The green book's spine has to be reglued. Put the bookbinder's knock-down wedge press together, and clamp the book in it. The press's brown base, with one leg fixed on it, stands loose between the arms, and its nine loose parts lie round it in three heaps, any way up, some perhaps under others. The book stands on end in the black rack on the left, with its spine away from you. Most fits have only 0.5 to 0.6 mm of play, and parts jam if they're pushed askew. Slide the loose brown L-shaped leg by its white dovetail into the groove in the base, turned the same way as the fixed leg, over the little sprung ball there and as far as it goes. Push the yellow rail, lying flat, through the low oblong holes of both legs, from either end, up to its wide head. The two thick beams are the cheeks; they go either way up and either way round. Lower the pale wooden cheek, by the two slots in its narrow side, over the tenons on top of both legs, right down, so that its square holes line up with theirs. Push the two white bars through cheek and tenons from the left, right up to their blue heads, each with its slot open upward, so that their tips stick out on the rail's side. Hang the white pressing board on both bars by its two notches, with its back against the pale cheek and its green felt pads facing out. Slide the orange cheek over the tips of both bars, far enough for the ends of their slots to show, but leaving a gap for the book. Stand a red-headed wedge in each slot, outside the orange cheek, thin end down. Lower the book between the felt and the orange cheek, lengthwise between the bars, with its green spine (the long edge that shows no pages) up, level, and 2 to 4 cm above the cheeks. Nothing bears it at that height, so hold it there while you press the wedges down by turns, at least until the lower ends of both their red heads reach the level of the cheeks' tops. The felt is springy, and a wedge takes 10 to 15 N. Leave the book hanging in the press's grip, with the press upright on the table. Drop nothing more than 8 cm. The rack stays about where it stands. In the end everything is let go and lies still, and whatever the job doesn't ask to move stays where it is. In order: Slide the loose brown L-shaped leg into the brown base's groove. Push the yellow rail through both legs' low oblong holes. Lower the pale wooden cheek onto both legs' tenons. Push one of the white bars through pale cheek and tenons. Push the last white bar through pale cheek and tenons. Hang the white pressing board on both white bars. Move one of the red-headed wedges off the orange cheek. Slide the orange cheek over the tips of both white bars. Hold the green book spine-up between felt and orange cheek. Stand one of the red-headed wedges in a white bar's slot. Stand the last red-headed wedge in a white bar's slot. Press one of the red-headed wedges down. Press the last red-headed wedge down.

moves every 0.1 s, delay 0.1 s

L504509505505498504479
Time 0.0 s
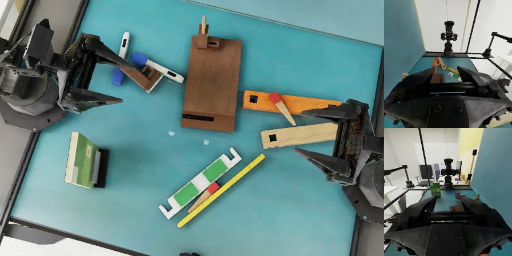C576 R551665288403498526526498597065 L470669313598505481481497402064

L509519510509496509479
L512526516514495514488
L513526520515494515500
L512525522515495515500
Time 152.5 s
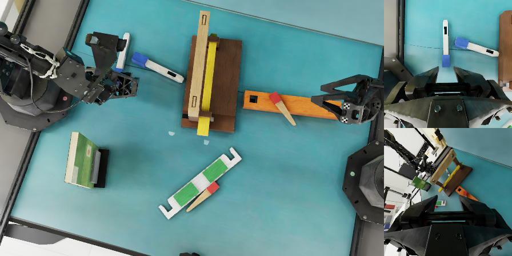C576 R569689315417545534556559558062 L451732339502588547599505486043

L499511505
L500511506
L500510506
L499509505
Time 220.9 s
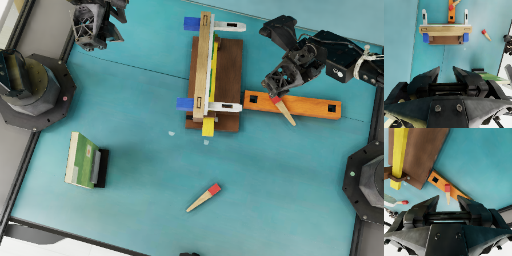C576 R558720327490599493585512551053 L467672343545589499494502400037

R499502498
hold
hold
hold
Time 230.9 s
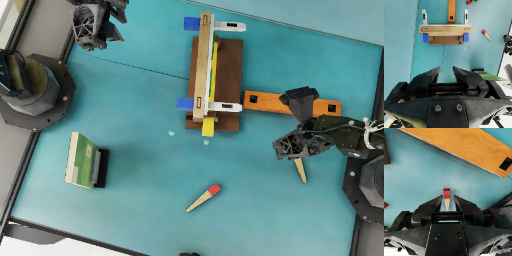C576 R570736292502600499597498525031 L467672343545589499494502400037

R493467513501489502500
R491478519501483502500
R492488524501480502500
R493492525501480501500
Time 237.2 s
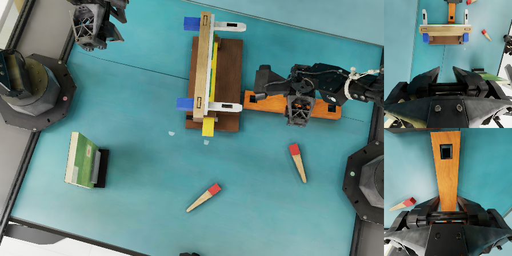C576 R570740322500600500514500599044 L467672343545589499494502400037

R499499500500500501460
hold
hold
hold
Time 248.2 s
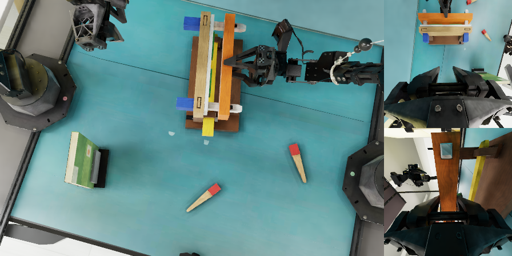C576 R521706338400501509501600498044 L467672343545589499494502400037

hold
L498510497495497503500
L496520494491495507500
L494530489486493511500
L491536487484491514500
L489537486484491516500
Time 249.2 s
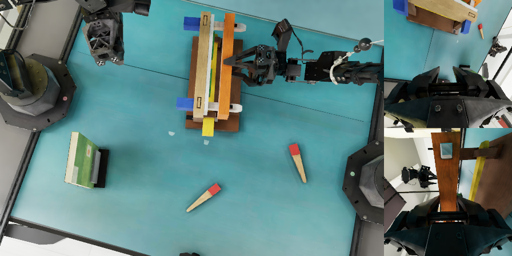C576 R521706338400501509501600498044 L463690336524594477514473405037

L485527483484490516500
L484525482484490516500
L484524483485490516500
L484522483485490516500
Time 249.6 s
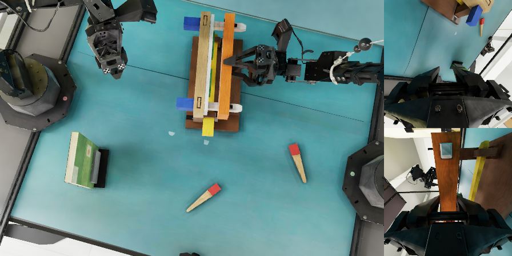C576 R521706338400501509501600498044 L458698330511592462532461414037

L483520482485490517500
L483518481485489517500
L483516481485489517500
L483514481485489517500
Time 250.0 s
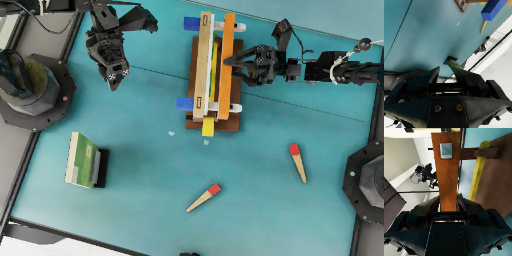C576 R521706338400501509501600498044 L454705324500586448550455426037

L483512481485489517500
L483510481486490517500
L483509481486490518500
L484508482486490518500
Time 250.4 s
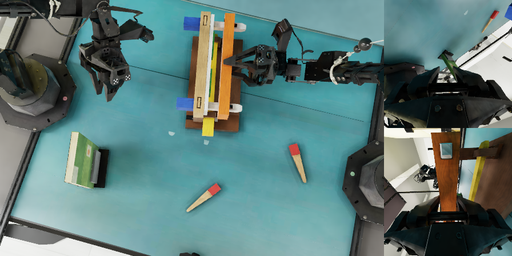C576 R521706338400501509501600498044 L450708318493576435568456441037

L484506482485489518500
L484505482486489518500
L485503482486489518500
L486502482486490518500
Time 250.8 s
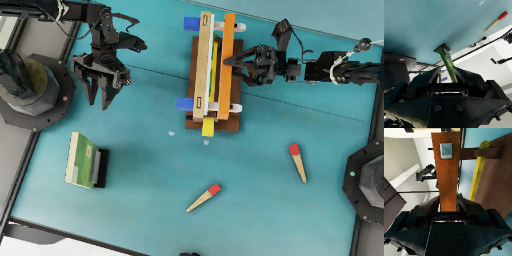C576 R521706338400501509501600498044 L446711313488563423583463457037

L486500482486490518500
L486499483486489519500
L487497484486489518500
L490497489490493513500
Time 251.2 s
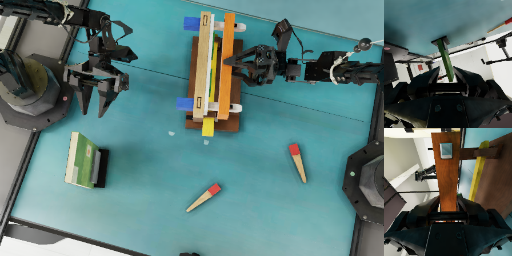C576 R521706338400501509501600498044 L443711308487549414593476473037

L492497490491494511500
L492497489490494512500
L491496489490493513500
L491495489490493514500
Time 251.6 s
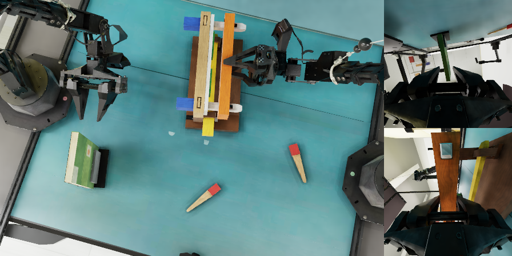C576 R521706338400501509501600498044 L442711306489541409597484481037

L491494489489493514500
L491495489489493514500
L492496492492496509500
L494496495495498505500
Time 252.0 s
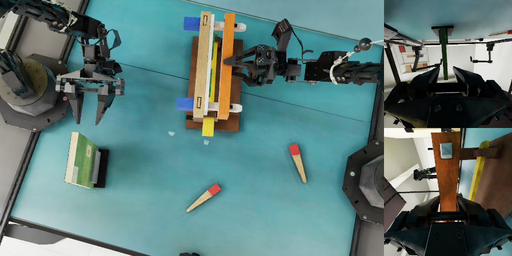C576 R521706338400501509501600498044 L440710303491530405600498490037

L494496496497499503500
L495497497497499503500
L494497497497499503500
L494497496497499503500
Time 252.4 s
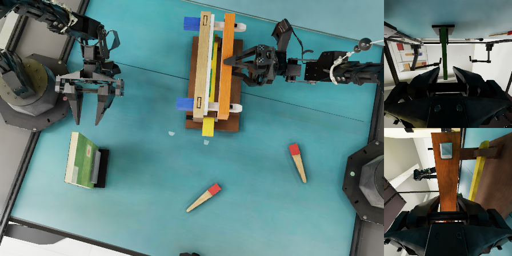C576 R521706338400501509501600498044 L440710302492528404600499491037

L496497497
L497499498
L499499499
hold
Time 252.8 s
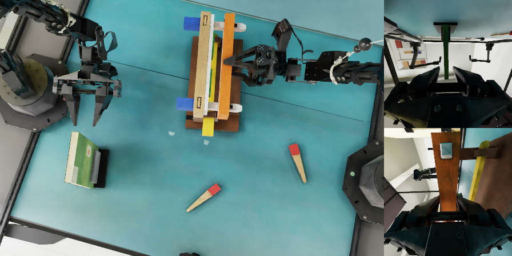C576 R521706338400501509501600498044 L439709302492526404600501492037

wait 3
L498503489
L499505481
L497506477
L498504483
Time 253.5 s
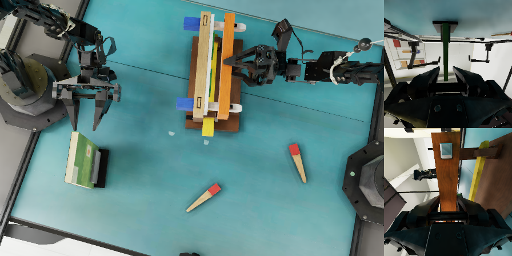C576 R521706338400501509501600498044 L439710298493525404600502493037

L499504487
L499504488
L498505488
L498505489
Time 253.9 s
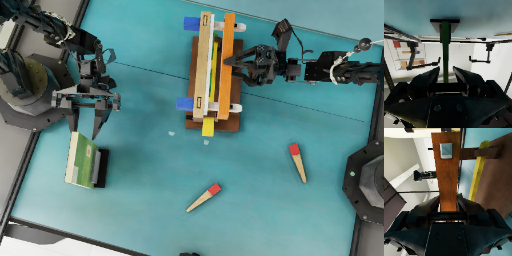C576 R521706338400501509501600498044 L439711293493526404600501493037

L498504491
L498503491
L498504491
L498504490
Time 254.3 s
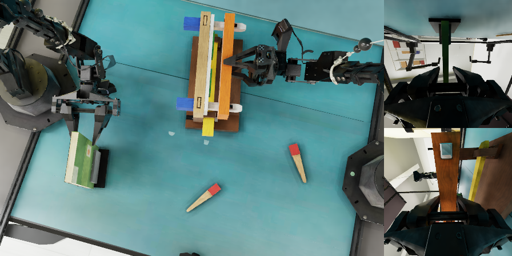C576 R521706338400501509501600498044 L439711291493526404600501493037

L498503493
L498502496
L498502498
L498502498
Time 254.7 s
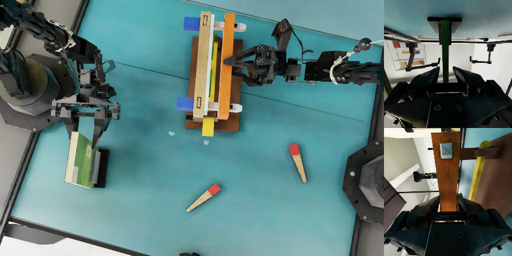C576 R521706338400501509501600498044 L439712289493526404600501493037

L498502498
L498502499
L499502499
hold
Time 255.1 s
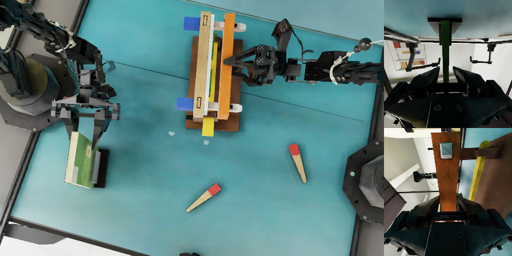C576 R521706338400501509501600498044 L439712288493526404600501493037

hold
hold
hold
L501500500500500500462
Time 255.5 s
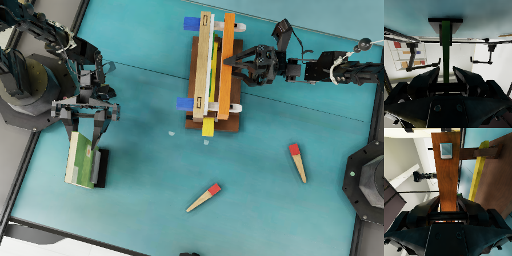C576 R521706338400501509501600498044 L438713288492526404600501492037

L500500500500500500462
L500500500500500500476
L501500501500500500486
L500500500500500500486
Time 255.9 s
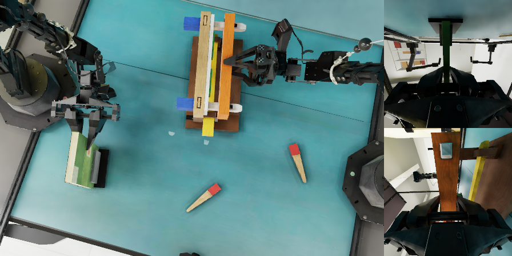C576 R521706338400501509501600498044 L438713288492526404600501492015

L500500500500500500486
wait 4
R500501500500500500515
R500500500500500500515
R500500499500500500513
hold
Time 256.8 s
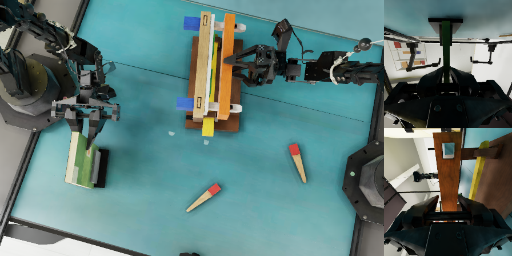C576 R521706338400501509501600498056 L438713288492526404600501492015

hold
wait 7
R511501499
R521501498
R532494497500499500500
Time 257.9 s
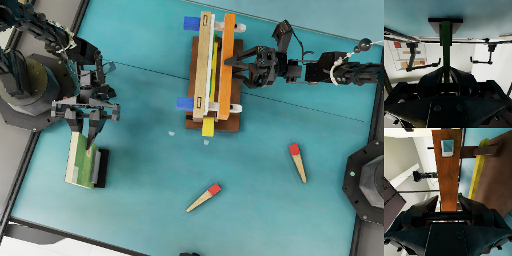C576 R522707337400501508501600498057 L438713288492526404600501492015

R540487499499499500500
R529485487496493498500
R514486474493486496500
R503491464491482493500
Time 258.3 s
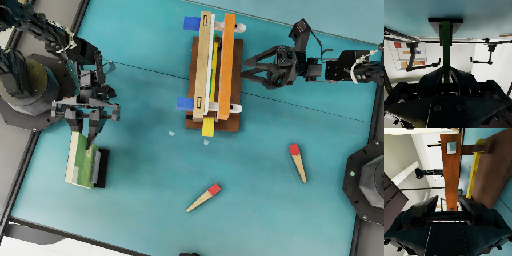C576 R532704335400502504502600496057 L438713288492526404600501492015

R501497462491481491500
R501502463492481490500
R501506464493482489500
R503507467493483488500
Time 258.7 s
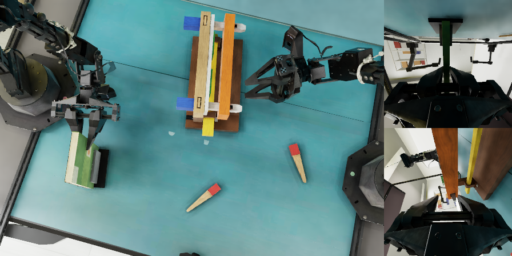C576 R533703320403512478516598485057 L438713288492526404600501492015

R503507469494483487500
R505508471495484486500
R507510473496484485500
R510511476497485484500
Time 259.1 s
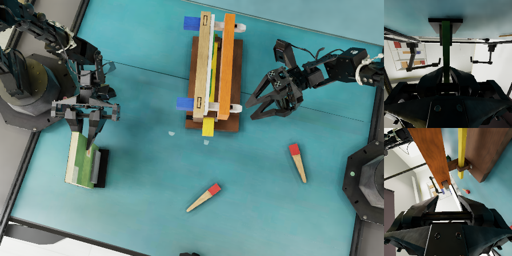C576 R535706308413525456535592482057 L438713288492526404600501492015

R511512477498486483500
R513512480498487483500
R514513481499487482500
R516514485500488481500
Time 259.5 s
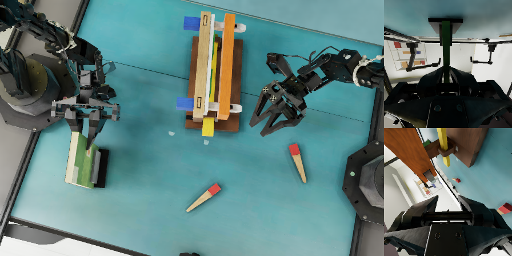C576 R540711299430539441557581486057 L438713288492526404600501492015

R516513487502488481500
R518514490503489481500
R518514492504490480500
R519514495505491480500
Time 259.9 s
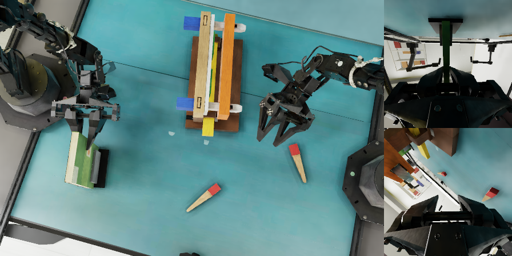C576 R547716293451554432576565497057 L438713288492526404600502492015

R519513499506492480500
R520513502507493480500
R520512505508493480500
R520512508510494481500
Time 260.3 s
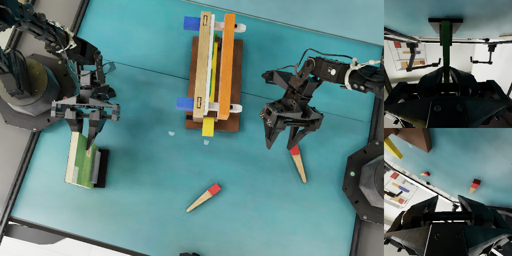C576 R555721291474568431590543509057 L438713288492526404600502492015

R519510510511494481500
R511506509508497488500
R509505510508498489500
R509504511509499489500
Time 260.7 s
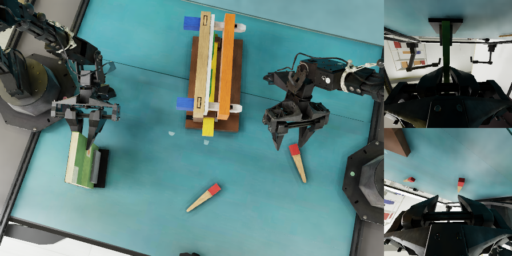C576 R561724292494577437595523519057 L438713288492526404600502492015

R508504512509498490500
R504503509506499494500
R503502509506500495500
R502502510507500494500
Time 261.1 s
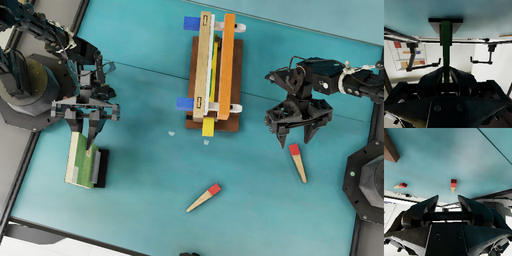C576 R565726294504582442597512523057 L438713288492526404600502492015

R503502511507500494500
R502501511507500494500
R502501511507500495500
R501501510506500496500
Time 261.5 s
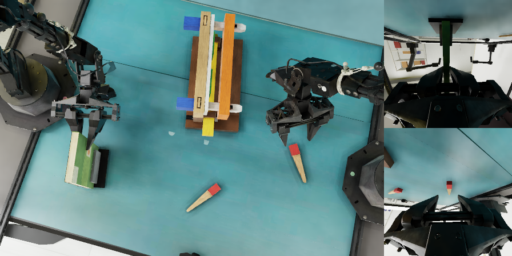C576 R567727296512585448597502525057 L438713288492526404600502492015

R499500508505501498500
R498500506503501499500
R496499506
R496499505
